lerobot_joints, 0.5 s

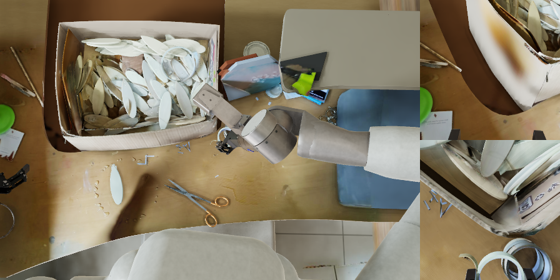R joints 83 41 -106 -117 112 46 -40, 346 -45 85, 21 26 -94, 77 -64 0, 45. L joints 58 25 -57 -120 -26 22 -56, 262 444 143, 75 -31 -58, -38 -92 -1, 70. Camera 104 -7 1080, 23 0 -97, 2 -100 0
{"right_j1.pos": 83.1, "right_j2.pos": 41.0, "right_j3.pos": -105.6, "right_j4.pos": -116.7, "right_j5.pos": 112.0, "right_j6.pos": 46.4, "right_j7.pos": -39.5, "right_grip.pos": 64, "left_j1.pos": 57.6, "left_j2.pos": 24.6, "left_j3.pos": -57.2, "left_j4.pos": -120.0, "left_j5.pos": -26.1, "left_j6.pos": 21.7, "left_j7.pos": -55.6, "left_grip.pos": 100}

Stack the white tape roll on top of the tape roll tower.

{"right_j1.pos": 83.6, "right_j2.pos": 43.1, "right_j3.pos": -105.7, "right_j4.pos": -113.6, "right_j5.pos": 106.8, "right_j6.pos": 48.1, "right_j7.pos": -32.8, "right_grip.pos": 49, "left_j1.pos": 57.6, "left_j2.pos": 24.6, "left_j3.pos": -57.2, "left_j4.pos": -120.0, "left_j5.pos": -26.1, "left_j6.pos": 21.7, "left_j7.pos": -55.6, "left_grip.pos": 100}
